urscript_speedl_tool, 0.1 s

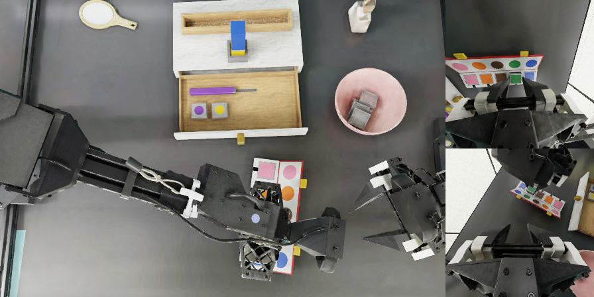R 209 712 45, -65 71 -26, -38 0 93, 41. L 40 768 27, 3 100 -5, -15 -4 -99, 32. Camera 804, -3 97 24, 100 4 0

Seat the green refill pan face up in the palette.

speedl(in_tool([0.000, 0.000, 0.000, 0.00, 0.00, 0.00]), a=5) # right
rq_move(94) # right
speedl(in_tool([0.010, -0.013, -0.002, 0.00, 0.00, 0.00]), a=5) # left
rq_move(176) # left
